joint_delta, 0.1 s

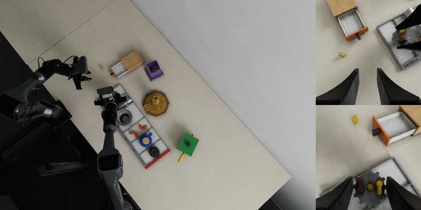R joints 60 134 -93 4 12 -6, 287 209 49, 32 58 -75, 88 -48 0, 50. L joints 26 73 -34 -35 44 80, 250 331 134, 44 -24 -87, -49 -87 0, 27. Camera 278 -204 1387, 12 16 -98, 79 -61 0

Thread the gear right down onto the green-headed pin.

R500508503503488497495 L500500500500500500501
